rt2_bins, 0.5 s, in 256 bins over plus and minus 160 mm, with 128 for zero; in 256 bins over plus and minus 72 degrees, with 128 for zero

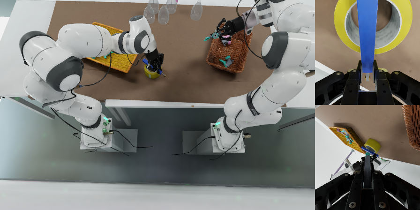R 461 -280 198, -21 88 -42, -70 -44 -57, 15. L 287 26 83, -27 -33 -90, 78 -62 0, 20. Camera -278 19 1054, 33 1 -94, 3 -100 0

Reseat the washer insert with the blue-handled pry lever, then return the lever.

0 141 60 89 101 91 176 254 128 129 128 128 128 128 138
